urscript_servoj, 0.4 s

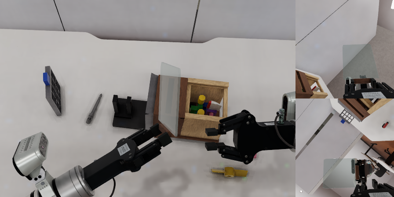R joints 29 98 -100 -43 -47 -99 -153, 278 -52 275, -11 99 2, -73 -7 -68, 21. L joints -8 -82 161 87 -35 58 -45, 278 41 281, 53 -84 13, -61 -27 74, 44. Camera 94 51 776, 46 2 -89, 4 -100 0
servoj([0.5006, 1.7149, -1.7522, -0.7466, -0.8170, -1.7323, -2.6742]) # right
rq_move(171) # right
servoj([-0.1478, -1.4350, 2.8129, 1.5190, -0.6126, 1.0051, -0.7803]) # left
rq_move(75) # left

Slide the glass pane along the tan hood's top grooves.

servoj([0.5029, 1.7153, -1.7522, -0.7442, -0.8170, -1.7323, -2.6745]) # right
servoj([-0.1233, -1.5875, 2.7940, 1.3907, -0.4933, 1.1047, -0.8339]) # left
rq_move(130) # left
